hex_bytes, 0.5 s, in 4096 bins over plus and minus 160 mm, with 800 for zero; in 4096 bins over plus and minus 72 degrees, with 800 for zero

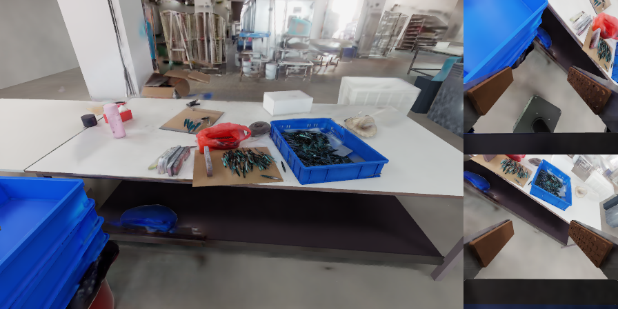R 502 311 309, -1 64 76, 88 -36 32, 75. L -491 363 271, 0 82 57, 79 -35 50, 75. Base. Head 0 32. Camera 699, 0 53 85, 100 0 0

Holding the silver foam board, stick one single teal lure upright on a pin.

8008008008008008000008008008008008008000219397A082B800800
